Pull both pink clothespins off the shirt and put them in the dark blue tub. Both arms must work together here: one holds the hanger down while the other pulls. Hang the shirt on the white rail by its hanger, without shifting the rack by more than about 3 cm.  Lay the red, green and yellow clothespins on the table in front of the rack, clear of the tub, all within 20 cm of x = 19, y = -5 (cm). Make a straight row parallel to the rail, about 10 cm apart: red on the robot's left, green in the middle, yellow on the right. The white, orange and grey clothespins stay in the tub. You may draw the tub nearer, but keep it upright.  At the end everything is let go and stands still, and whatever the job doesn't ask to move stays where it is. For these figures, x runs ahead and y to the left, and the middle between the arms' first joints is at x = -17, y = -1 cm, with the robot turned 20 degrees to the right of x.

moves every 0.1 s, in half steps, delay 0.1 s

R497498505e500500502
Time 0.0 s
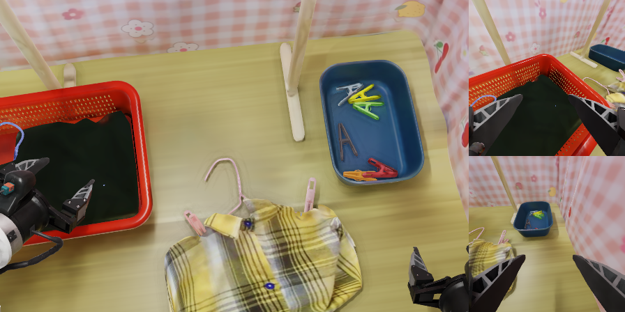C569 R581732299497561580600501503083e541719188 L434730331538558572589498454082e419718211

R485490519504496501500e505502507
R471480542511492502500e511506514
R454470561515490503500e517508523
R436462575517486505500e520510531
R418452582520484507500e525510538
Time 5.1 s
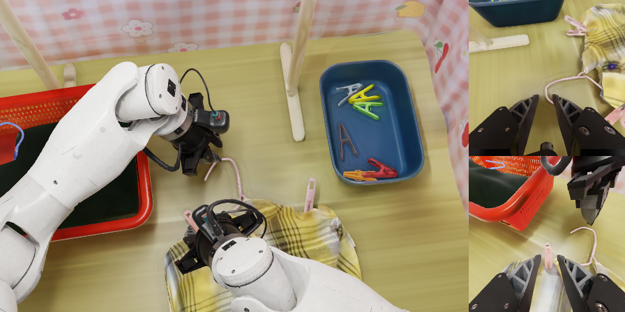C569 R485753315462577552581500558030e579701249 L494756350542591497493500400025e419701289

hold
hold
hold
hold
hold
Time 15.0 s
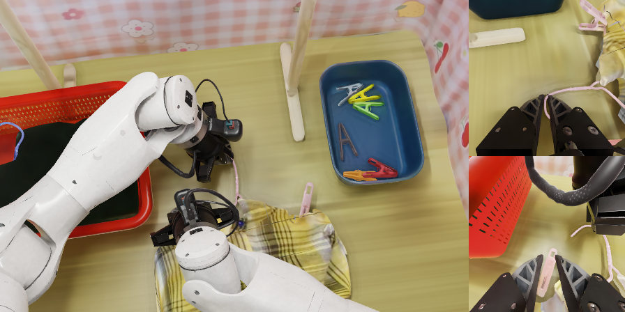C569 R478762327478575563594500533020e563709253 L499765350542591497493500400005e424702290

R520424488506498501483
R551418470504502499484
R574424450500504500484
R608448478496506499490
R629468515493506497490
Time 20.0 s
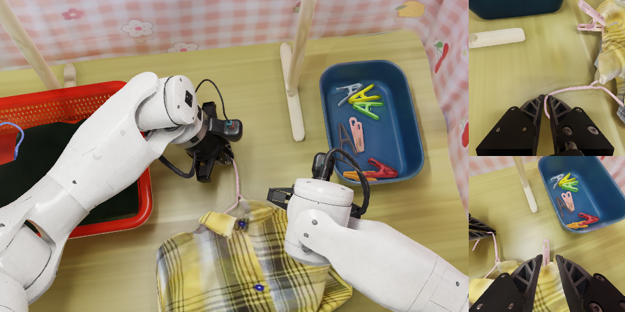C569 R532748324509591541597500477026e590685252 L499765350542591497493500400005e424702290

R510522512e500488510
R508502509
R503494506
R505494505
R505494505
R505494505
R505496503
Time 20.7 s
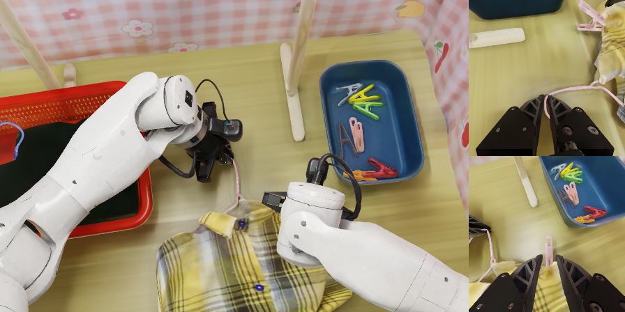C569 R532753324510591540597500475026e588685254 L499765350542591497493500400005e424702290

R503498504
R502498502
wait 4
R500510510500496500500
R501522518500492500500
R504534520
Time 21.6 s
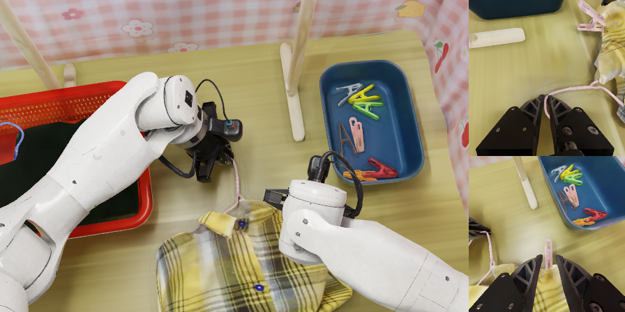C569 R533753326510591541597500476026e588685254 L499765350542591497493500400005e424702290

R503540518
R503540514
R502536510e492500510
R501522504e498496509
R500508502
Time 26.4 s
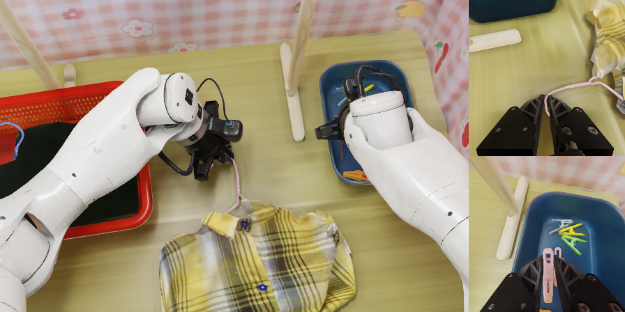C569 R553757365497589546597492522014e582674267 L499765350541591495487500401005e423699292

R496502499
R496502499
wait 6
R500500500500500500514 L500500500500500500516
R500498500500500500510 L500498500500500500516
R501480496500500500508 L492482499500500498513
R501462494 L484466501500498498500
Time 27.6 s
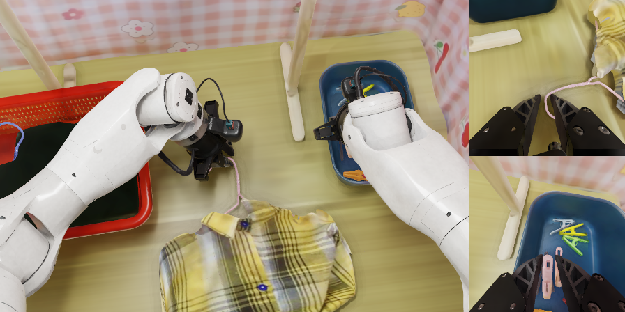C569 R553757364497589546597492523024e583673267 L499765350541591495487500401018e422699292

R493430483500500502500 L470430505502494498500
R478410471499500504500e531452482 L463402507503492495500
R447432455494504513500e526460485 L447388508506484491500
R426464442491506520500 L437390499506476489500e408470474
R412492431488506523500 L423402488509462484500e394484444
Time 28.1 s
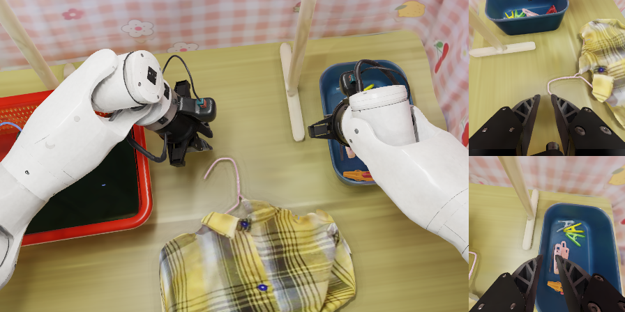C569 R545743356492590543598499520024e588667264 L488744352546589501498502400020e409695289

R410496433488506525500 L416410483512454479500
R408500433488506525500 L409426470512450477500
R413502435490508522500 L407430470512448477500
R409506435490508524500 L401450459510448478500
R409512435488506525500 L394464456512448477500
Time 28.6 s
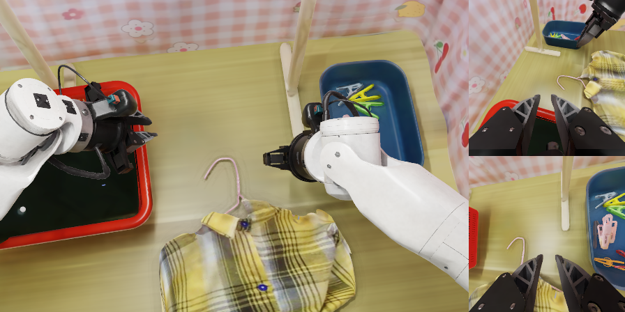C569 R522743340476590535597521512024e589670262 L464723348554577532543507410020e388696264

R417540458488506521500 L389484447510448478500
R421562482489506518500 L388494441510446478500e517534318
R451564499492504512500 L389502441509448480500e543528323
R477554508497502507500 L392502445509450482500
R494528509 L419500460507464484500
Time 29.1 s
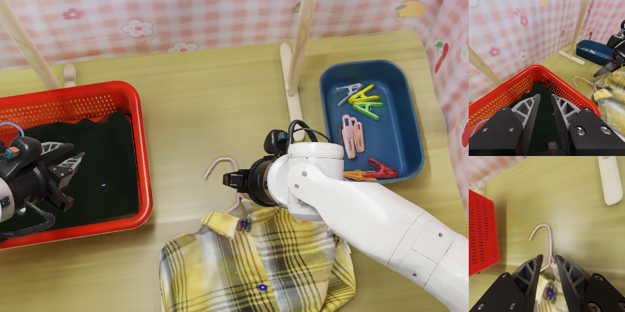C569 R504754333463588529593537506024e584678264 L436720335545562564581502441020e388704224

R498510500 L446500471504476491500
L475498486503488495500
L493500495e499492486
Le491490496
hold
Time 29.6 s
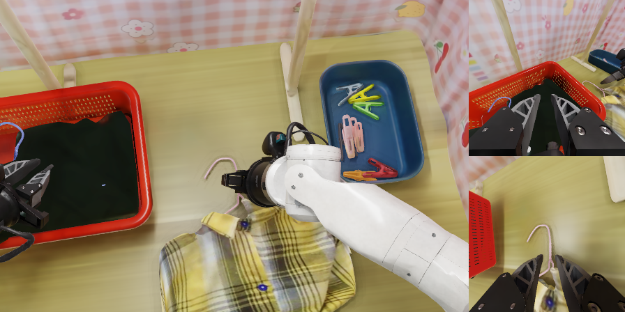C569 R504756333462588529592538505024e583679264 L427720331539557572589498454020e397706209

hold
hold
R493518507
R488536512
R485548509
R485548509
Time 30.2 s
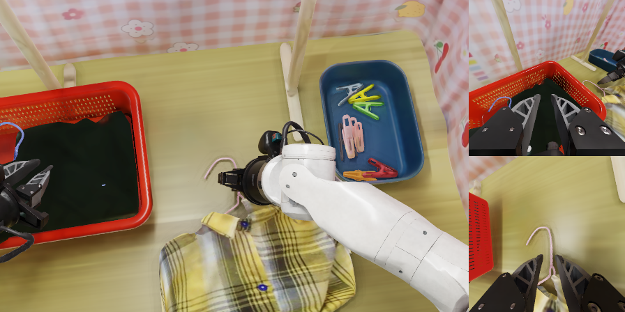C569 R502760336462588530592538505024e581681265 L427720330539558572589498454020e396705209

R491530504
R500514500
R504504499
hold
hold
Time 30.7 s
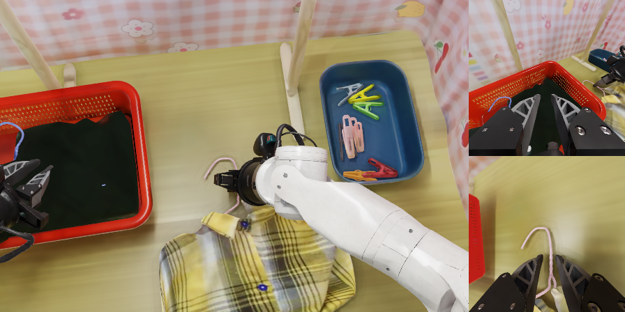C569 R500765337462588529592538505024e578683267 L427720330539558572589498454020e396705209

hold
R502502498498500500476
R500500500498500500476
R500500500500500500488
R498500500500500500495
R500500500500500500495
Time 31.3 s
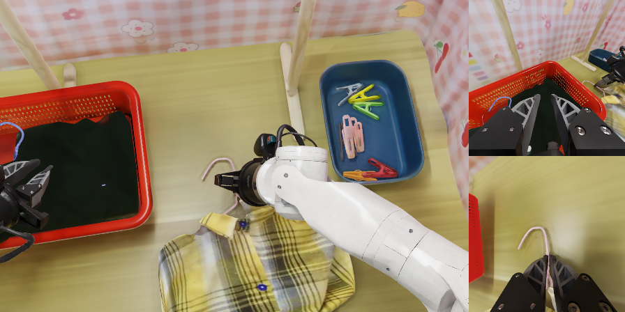C569 R500765336462588529592538505005e578683267 L426720330539558572589498454020e396705209

R500500500500500500495
R499478496506500501495
R501456492513500502495
R502412489523500506495
R501382486530498509495
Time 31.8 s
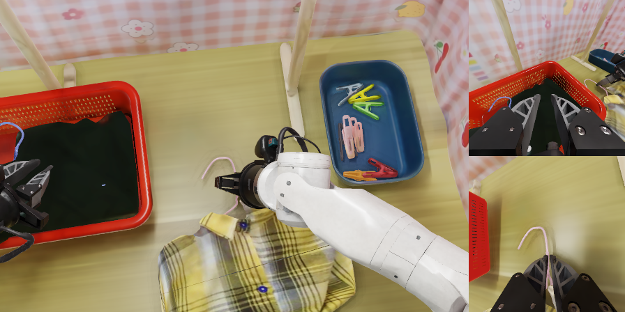C569 R501759335462586534592538507005e582682264 L426720330539558572589498454020e396705209

R499366486534498508495
R498366488536500508495
R497364492536502510495
R497364496534504510495
R498362500536504508495e524484467
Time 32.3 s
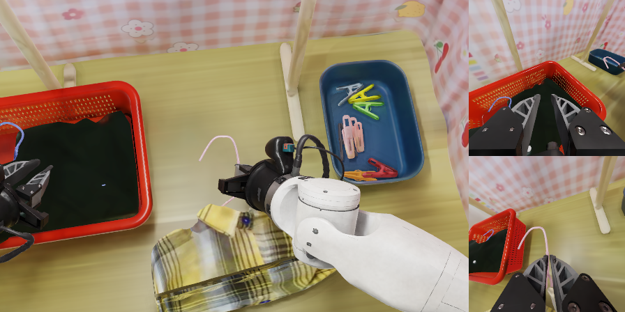C569 R501727332457569558589541517005e594674253 L426720330539558572589498454020e396705209

R498362502536504508495e519486470
R496364501536504508495
R498364500536504508495
R497362505540506507495
R498362509542508507495
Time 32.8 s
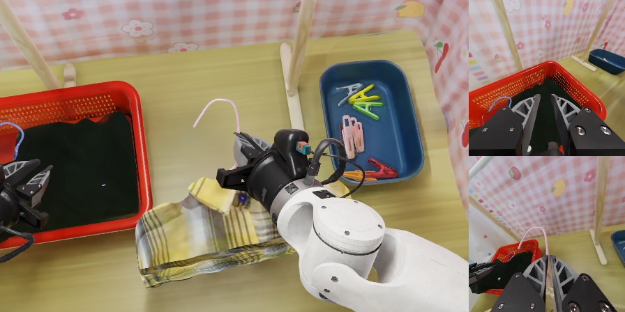C569 R501694333456545578588540526005e598670248 L426720330539558572589498454020e396705209

R492366512550514507495
R493368516560522505495
R477390520560522503495
R471406532558522504495
R466436549549534499495e406546599
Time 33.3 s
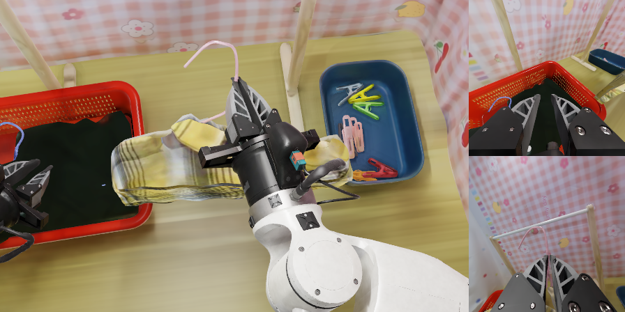C569 R499661338471499596591529528005e592670256 L426720330539558572589498454020e396705209

R460462560538546495495e373552607
R446488571529550493495
R446500581527554491495
R455508567521542492495e363546541
R468506549515530493495e396548511
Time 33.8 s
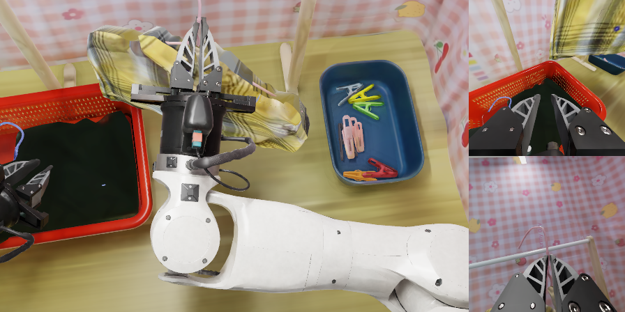C569 R489653354510467594598519497005e561679279 L426720330539558572589498454020e396705209

R491512528504516499495
R498504511
R502498502
hold
hold
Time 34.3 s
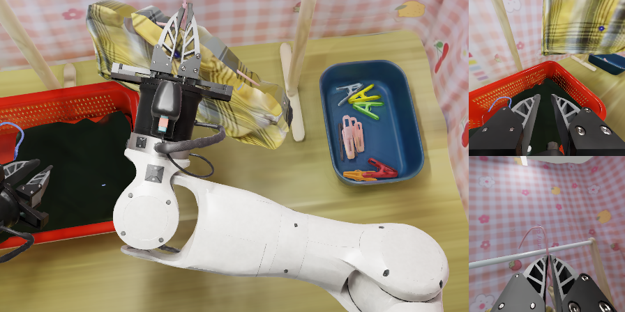C569 R486654359518463591598518488005e549685280 L426720330539558572589498454020e396705209

hold
hold
hold
hold
hold
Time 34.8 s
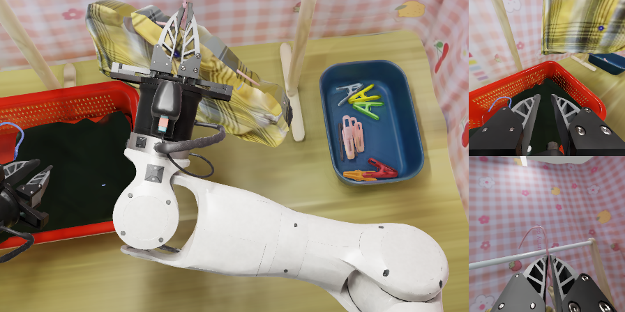C569 R486654359518463591598518488005e549685280 L426720330539558572589498454020e396705209

hold
hold
hold
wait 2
R499498518
R496498535
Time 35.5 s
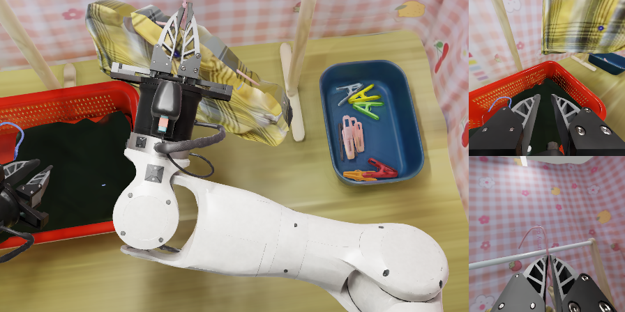C569 R486654360518463591598518488005e549685280 L426720330539558572589498454020e396705209

R497498549e475520495
R496498556e466526492
R501516551
R502520542
R498526533
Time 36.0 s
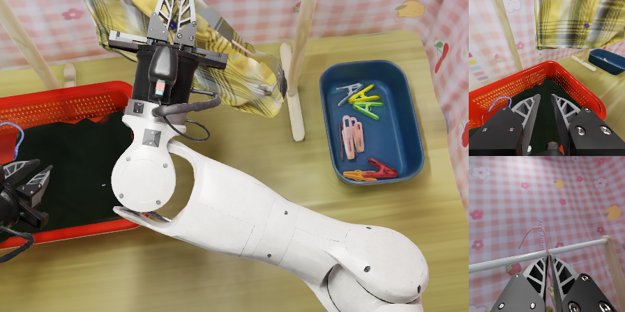C569 R484654371518463591598518488005e543688280 L426720330539558572589498454020e396705209

R499528527e477524488
R499530516e481530483
R504536511
R501530508
R499526504
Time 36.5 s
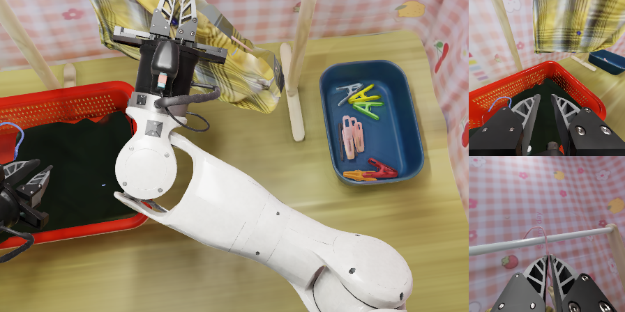C569 R484661376518463591598518488005e540692278 L426720330539558572589498454020e396705209

R498518500
R498508500e495512493
Re495510495
hold
hold
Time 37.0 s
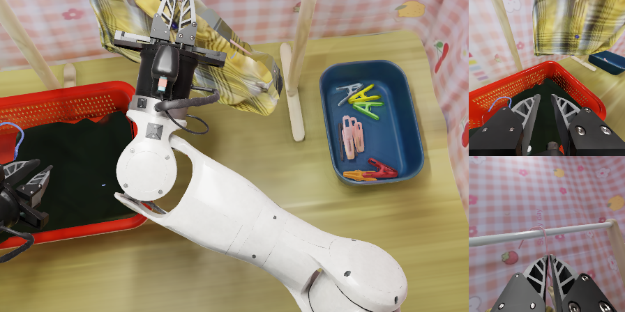C569 R484664377518463591598518488005e538694277 L426720330539558572589498454020e396705209

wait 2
R500500498500500500514
R500500498500500500513
R496508478500500500511
R492518459
R496538421493496497500e525554457
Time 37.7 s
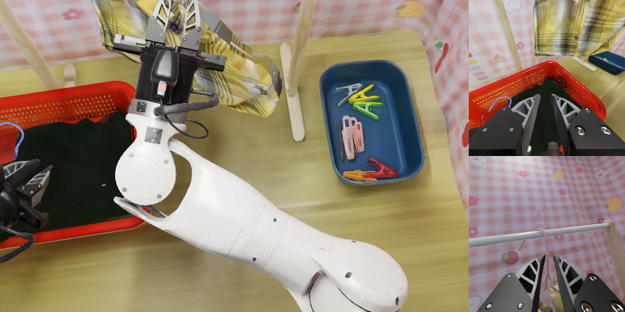C569 R484664374519463591598518487017e541695275 L426720330539558572589498454020e396705209

R505550393487494494500e541570437
R554556395463484486500
R590548406443474476500
R618532411438472473500
R613524408440470474500e643480404
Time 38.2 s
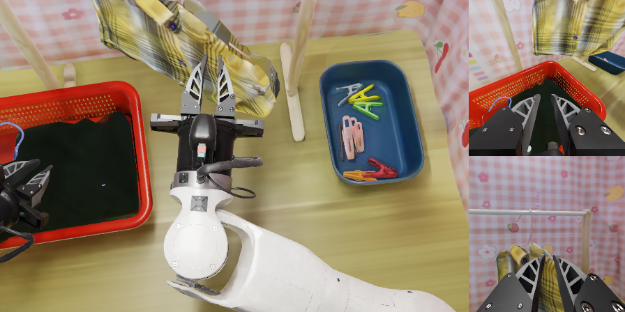C569 R496678351503493600600500497017e563703260 L426720330539558572589498454020e396705209

R617528419440470474500e629458407
R620536431440472474500
R620542458442474470500
R616552479442474470500
R616566509440476470500e575342486
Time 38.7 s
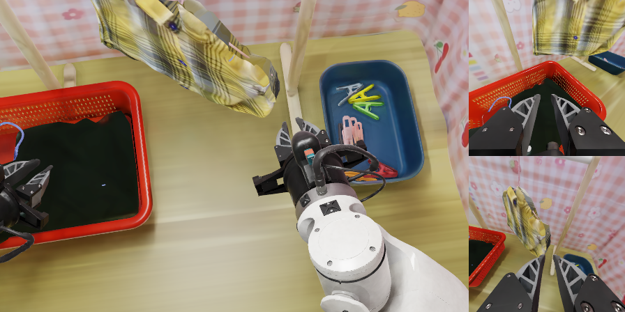C569 R523692334480552583593483533017e593688241 L426720330539558572589498454020e396705209

R613580528439476468500e558292518
R624596542434476463500e518274552
R642612551425472459500e472290589
R663628555416470452500e426312628
R685636557409470446500e371340662
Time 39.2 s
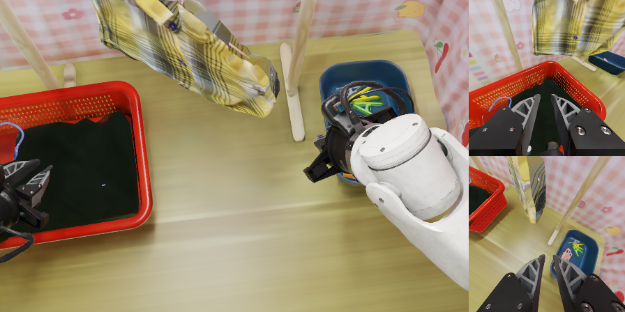C569 R536711339477585547578487561017e599657249 L426720330539558572589498454020e396705209

R688646549419474448500e358396658
R690652540430478450500e351456650
R668622528449486456500e375494615
R621586518470492467500e410522576
R553538511491500485500
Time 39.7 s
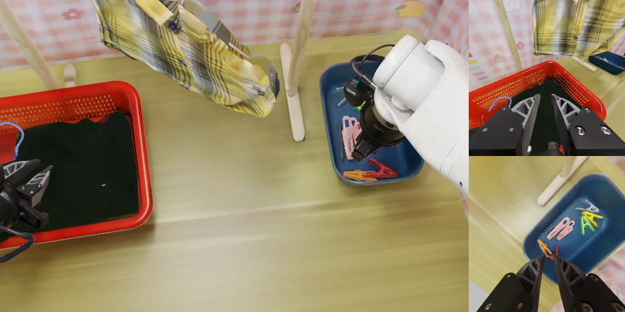C569 R562741346496600502564501577017e578644274 L426720330539558572589498454020e396705209

R510514500
hold
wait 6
R499520496
R501542492
R502560479
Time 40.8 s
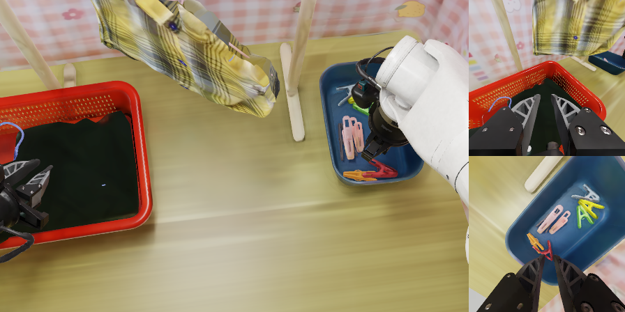C569 R566747347500600500564500577017e574648277 L426720330539558572589498454020e396705209

R503562473
R501540461
R500514455
R505498438
R506496424
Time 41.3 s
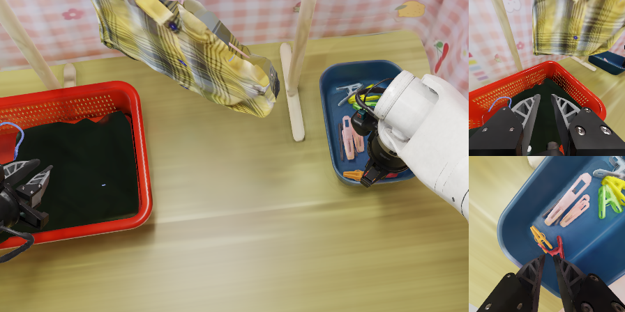C569 R567756338500600500564500576017e580651273 L426720330539558572589498454020e396705209

R505498408e553466445
R504498402e548466442
R510498399
R509500397
R505500416
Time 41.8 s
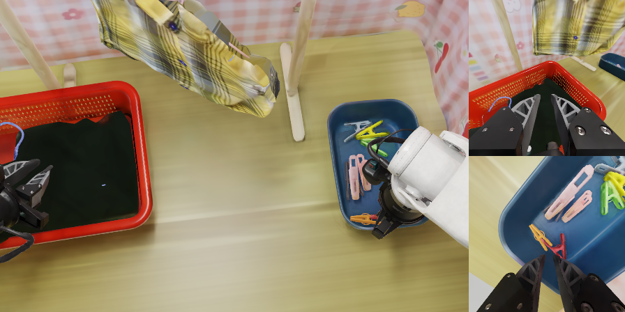C569 R570756315500600501565500576017e593645259 L426720330539558572589498454020e396705209

R504498434
R502498467e507484482
R502500487e496486501
hold
hold
